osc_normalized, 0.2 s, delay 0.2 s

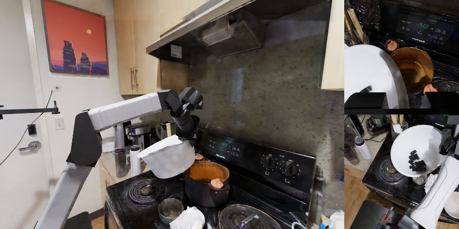R 487 -118 323, 74 20 -64, 25 -97 -2, 12. Camera 29 -444 530, 72 68 -14, 68 -73 -1

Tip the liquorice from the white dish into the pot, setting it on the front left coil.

[0.047, -0.068, 0.044, -0.072, -0.071, -0.082, 1.00]
